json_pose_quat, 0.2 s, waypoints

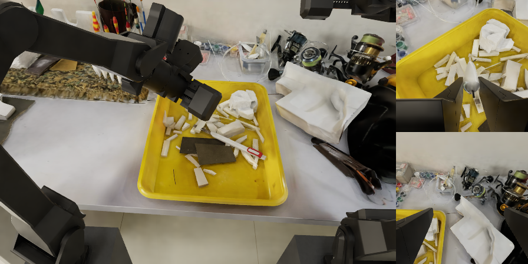R 352 -221 282, 77 2 -63, 2 -100 -1, 86. L 341 36 91, 54 -44 -72, -64 -77 0, 16. Camera -157 21 498, 69 0 -73, 3 -100 2
{"right": {"position": [0.352, -0.221, 0.282], "rotation": [0.007, -0.903, -0.007, -0.429], "gripper": 0.086}, "left": {"position": [0.341, 0.036, 0.091], "rotation": [0.125, 0.872, -0.315, 0.352], "gripper": 0.016}}

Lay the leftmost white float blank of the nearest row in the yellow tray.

{"right": {"position": [0.352, -0.221, 0.283]}, "left": {"position": [0.339, 0.033, 0.090], "rotation": [0.134, 0.872, -0.309, 0.354], "gripper": 0.013}}
